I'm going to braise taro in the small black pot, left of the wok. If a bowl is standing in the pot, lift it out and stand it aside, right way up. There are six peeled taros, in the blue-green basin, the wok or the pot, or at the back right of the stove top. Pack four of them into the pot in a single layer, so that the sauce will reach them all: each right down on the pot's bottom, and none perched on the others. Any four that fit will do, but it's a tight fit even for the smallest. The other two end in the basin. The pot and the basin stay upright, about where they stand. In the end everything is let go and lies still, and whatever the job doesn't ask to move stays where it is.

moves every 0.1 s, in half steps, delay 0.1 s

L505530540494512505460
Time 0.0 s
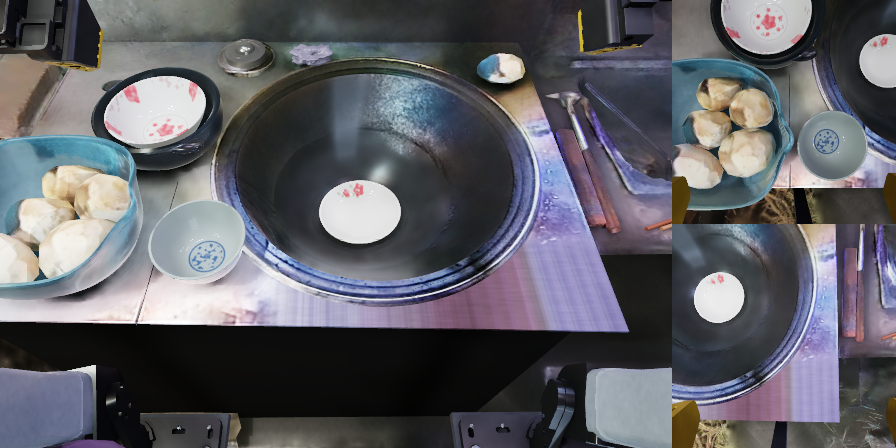C555 R569556337500587549600501499093 L434559339501589545600500497093

L508562582488522510460
L512588618483530514466
L512596633486536517485
L510588634490536519492
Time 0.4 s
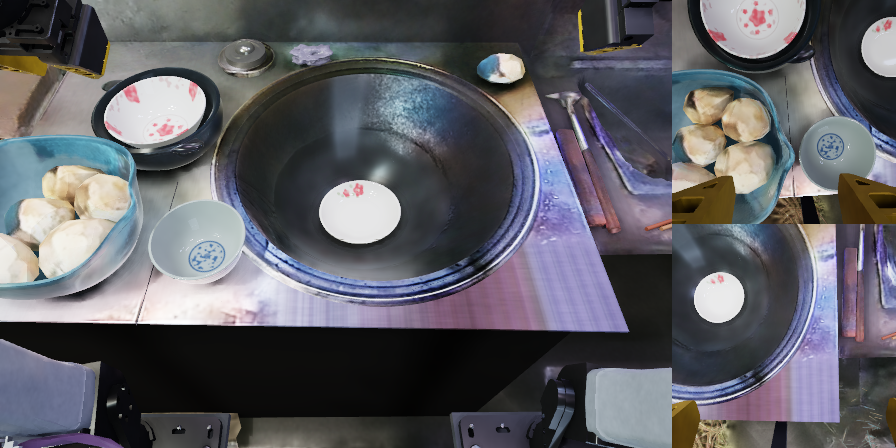C555 R569556337500587549600501499093 L436570350503593535599501488044

L509576636495538519500
L508566641497538518500
L510564643498538517500
L508558626497534515500
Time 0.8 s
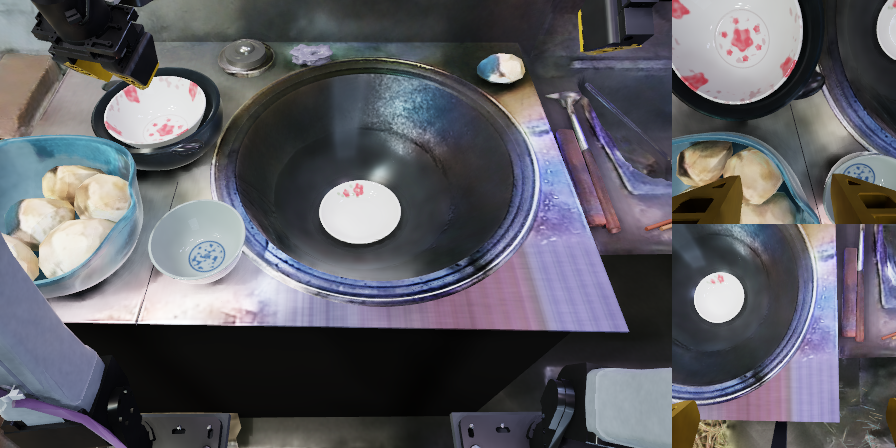C555 R569556337500587549600501499093 L438586370502597525595505470040

L509554604496532514500
L507536575496526511500
L507524552495520509500
L505510522495514507500
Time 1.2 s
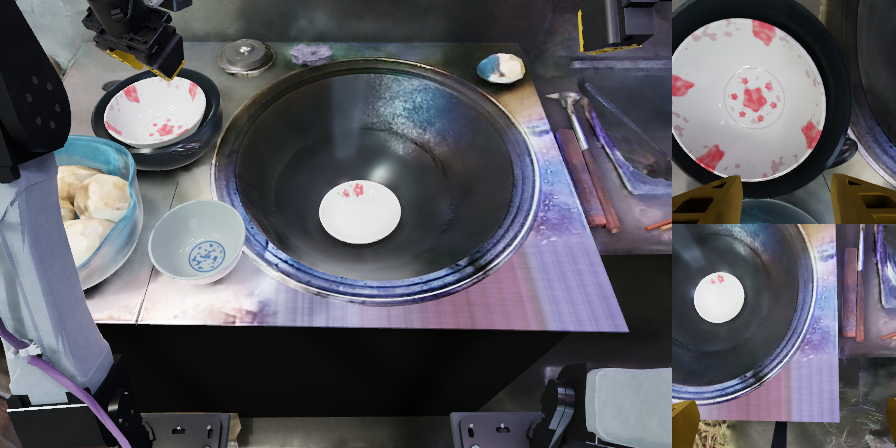C555 R569556337500587549600501499093 L439596388500597524590510458040

L504504502494510505500
L505502491493508504500
L504500492494506502500
L505500493494506502500
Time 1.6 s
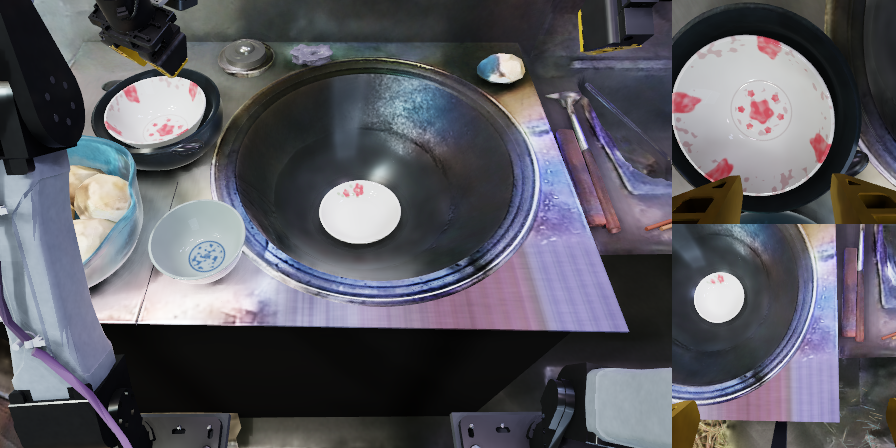C555 R569556337500587549600501499093 L439597390499597524589512456040

L505500493496506501500
L505502496496504501500
L503506495
L500504497
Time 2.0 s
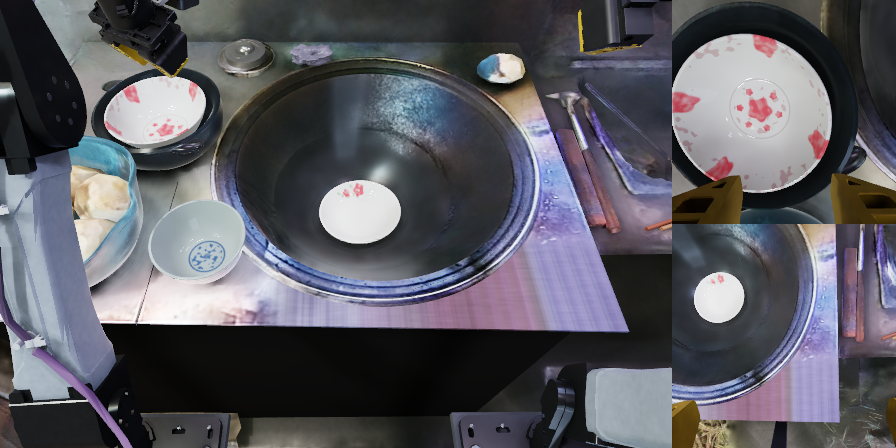C555 R569556337500587549600501499093 L439597390499597522588511454040

hold
hold
hold
hold
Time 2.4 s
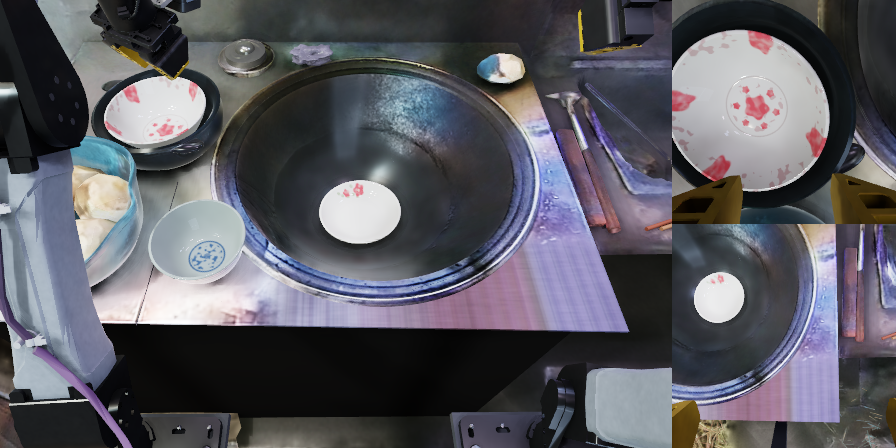C555 R569556337500587549600501499093 L439597389499598521588511453040

L510524497494502499489
L522550492486502499489
L530574486479504499494
L532584482476504499500
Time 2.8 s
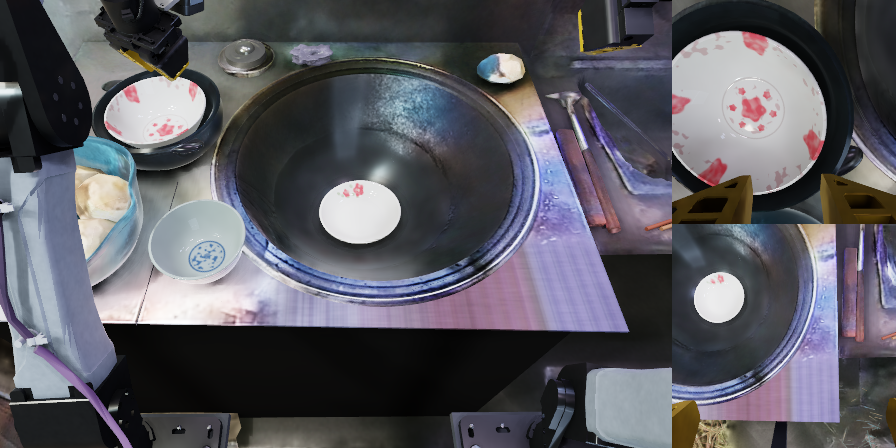C555 R569556337500587549600501499093 L441600389499598519587510452030

L520568481479502499500
L510558484482498500500
L501552486484496500500
L501548486486496499500
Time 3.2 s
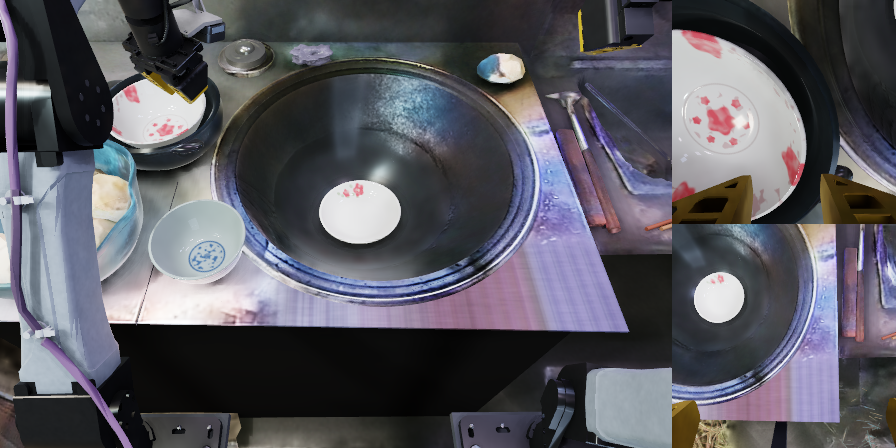C555 R569556337500587549600501499093 L444609388500599510586505448029

L501536486489496499500
L501532489490496500500
L501532489490496500500
L501536489490496500500
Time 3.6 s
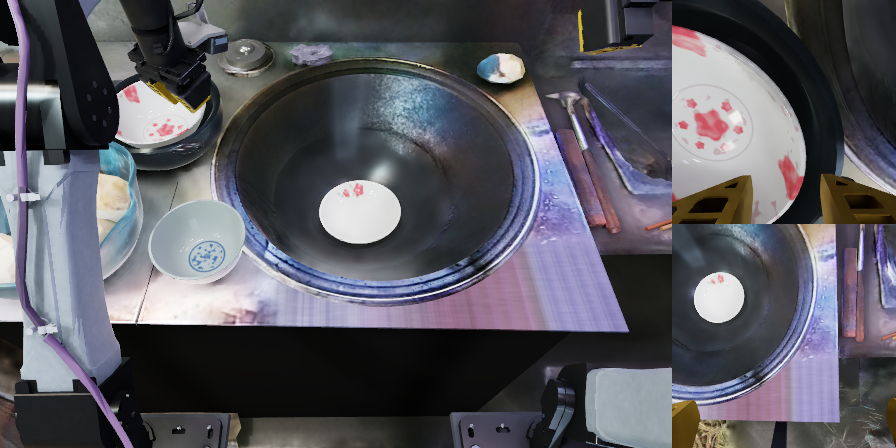C555 R569556337500587549600501499093 L444613388500600507586504448029

L501534489490496500500
L501530489492496499500
L500530490492496499500
L500528490492496499500
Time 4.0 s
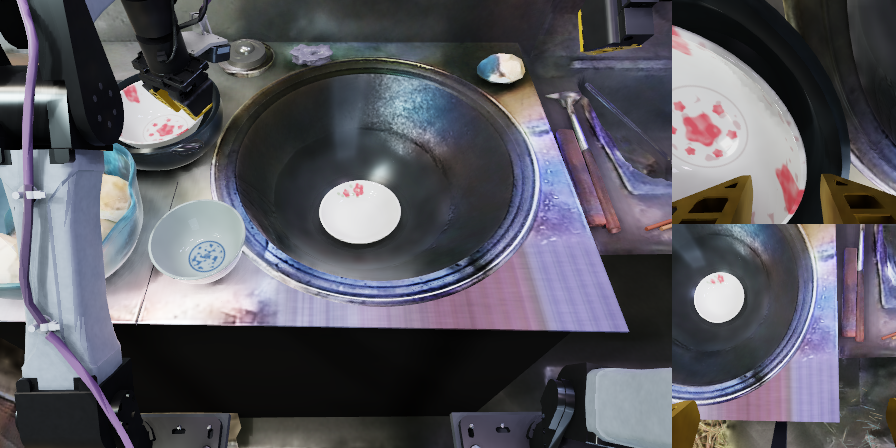C555 R569556337500587549600501499093 L444617388500600504586502448029

L501524492492496499500
L501516492494496499500
L501510492
L501504494
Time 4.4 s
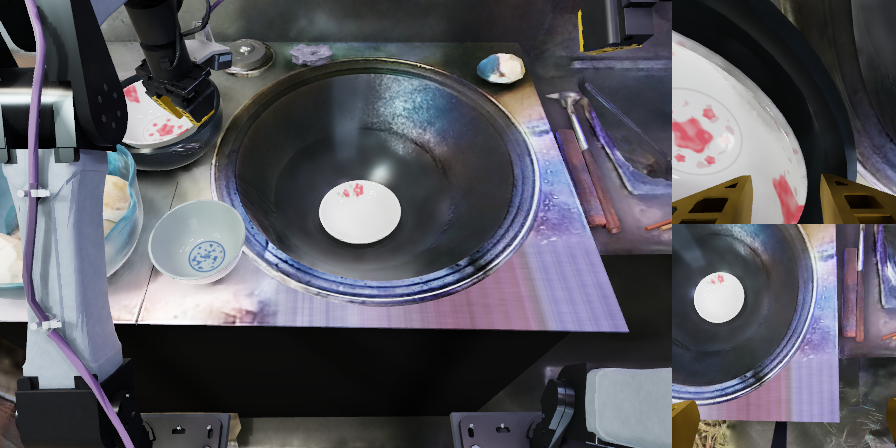C555 R569556337500587549600501499093 L444619387500600501586501448029

L501504494
L501504494
L501504494
L501504494
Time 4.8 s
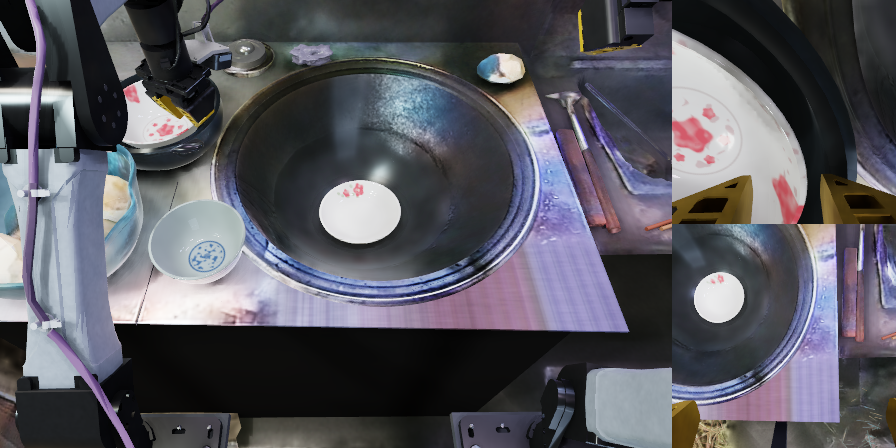C555 R569556337500587549600501499093 L444619387499600501586501449029

L501504494
L501502494
hold
hold
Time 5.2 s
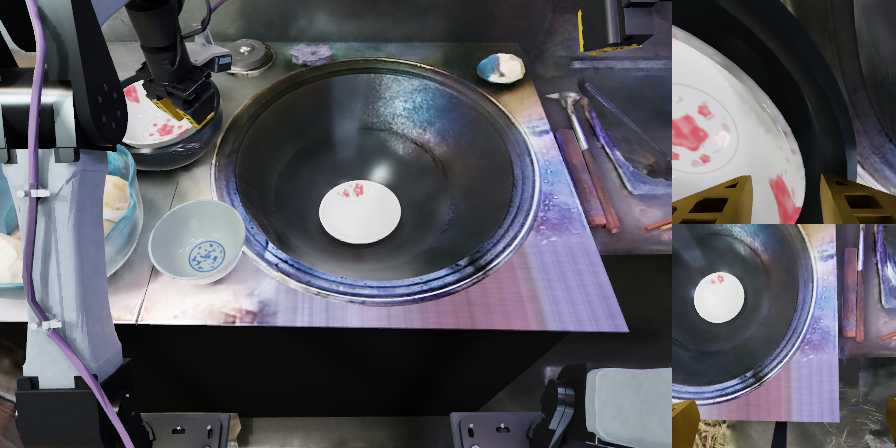C555 R569556337500587549600501499093 L444620387499600500587501450029

hold
L500504500500500500483
L500510500499500498483
L500508503500500500491
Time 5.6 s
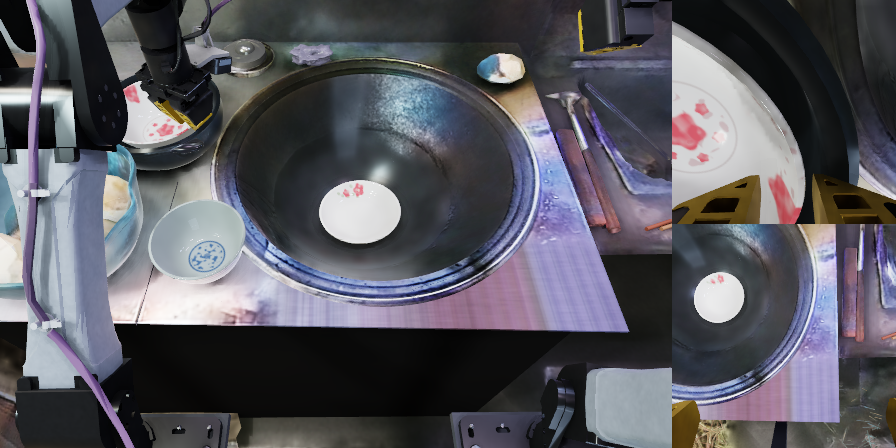C555 R569556337500587549600501499093 L444621386499600499587500450017

L499504506
L499504506
L499504506
L499504506
L499504506502500499487
L499504506500500500487
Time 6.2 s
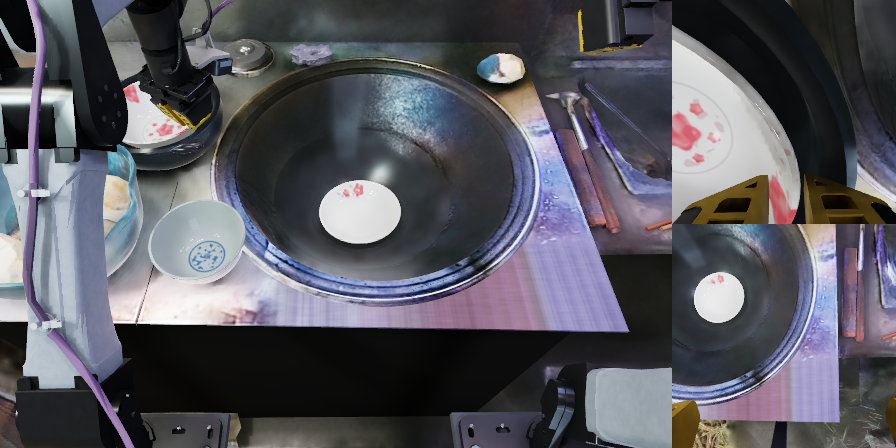C555 R569556337500587549600501499093 L444621386499600499586500450010

L498504504500500500493
L497504505500500500493
L498504504500500500493
L499504506
L499504506
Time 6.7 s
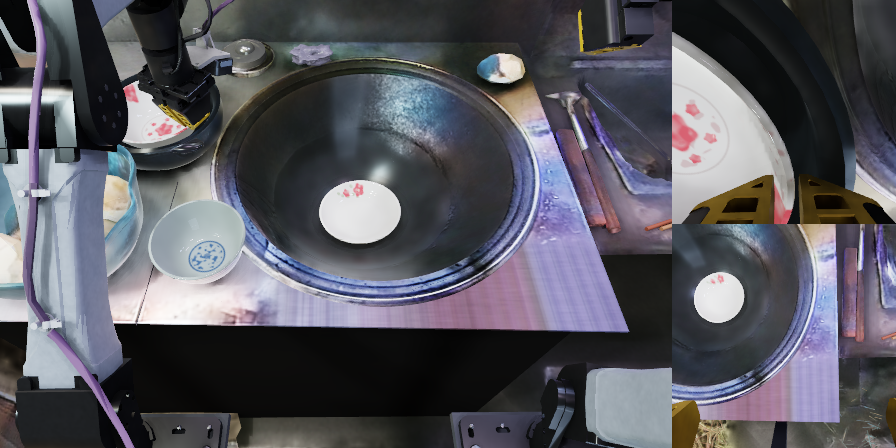C555 R569556337500587549600501499093 L444621386499600499587500450008

L498504504
L498504501
hold
hold
